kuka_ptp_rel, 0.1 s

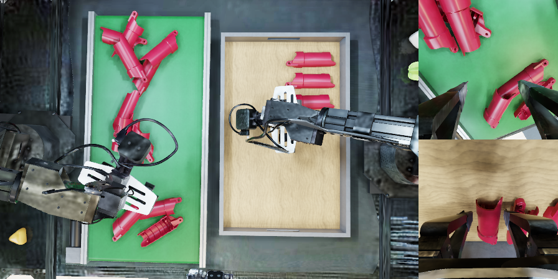R joints -14 14 24 -5 72 -11, 80 -191 34, 0 -37 -93, 100 0 0, 44. L joints -15 -11 28 6 71 -83, -61 184 152, 9 -6 -99, -42 -91 2, 56. Camera 10 -1 885, 3 3 -100, 2 -100 -3

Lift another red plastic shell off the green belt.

R: PTP_REL {A1 0.08, A2 -0.46, A3 -0.43, A4 -0.10, A5 0.46, A6 0.13}
R: GRIP(43.4)
L: PTP_REL {A1 -2.75, A2 0.36, A3 0.69, A4 -0.02, A5 -1.21, A6 -0.06}
L: GRIP(55.0)
